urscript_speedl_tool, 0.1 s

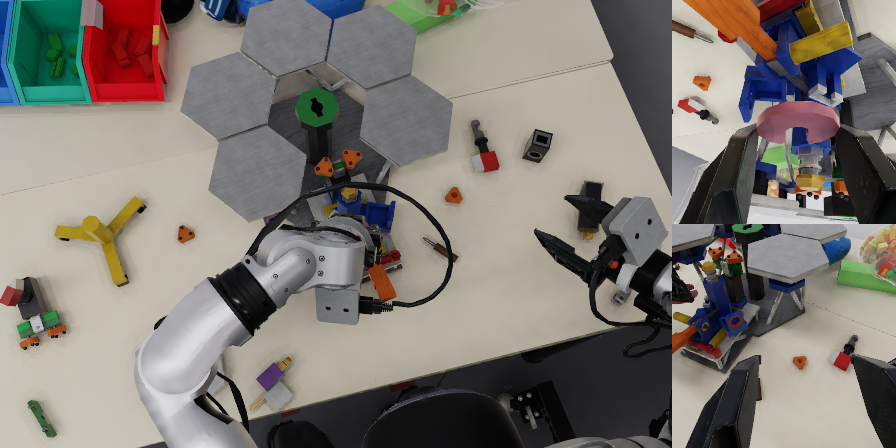R 250 723 241, -67 37 65, 70 0 72, 52. L 22 796 250, 15 88 45, -99 9 14, 41. Camera 929, 0 95 31, 100 0 0

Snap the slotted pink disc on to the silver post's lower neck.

speedl(in_tool([0.000, 0.000, 0.000, 0.00, 0.00, 0.00]), a=5) # right
rq_move(96) # right
speedl(in_tool([0.004, 0.004, 0.006, 0.00, -0.03, 0.01]), a=5) # left
rq_move(255) # left
